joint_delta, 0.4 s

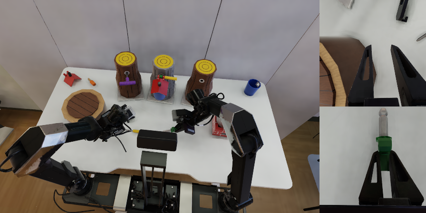R joints 29 115 -78 43 37 -69, 261 -74 60, -15 58 -80, 98 20 -4, 14. L joints -43 85 -44 14 29 17, 265 200 95, 69 3 -72, -55 -62 -55, 26. Camera -154 -17 865, 55 4 -83, 10 -99 3

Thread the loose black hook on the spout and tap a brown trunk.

R500500500500500500486 L444646419535528530499
